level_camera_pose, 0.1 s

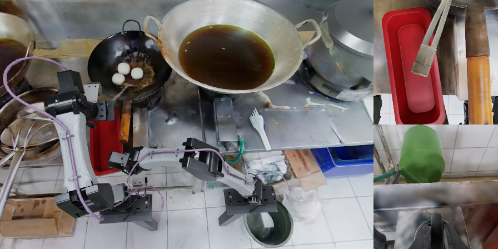R -209 949 346, -12 90 42, -99 -8 -10, 10. L -314 676 428, -2 89 45, 100 -2 7, 90. Camera 991, 0 87 49, 100 0 0
R448737337488590542401492490010 L421669357498589545600498507090

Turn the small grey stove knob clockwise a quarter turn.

R448737337467585541406466494000
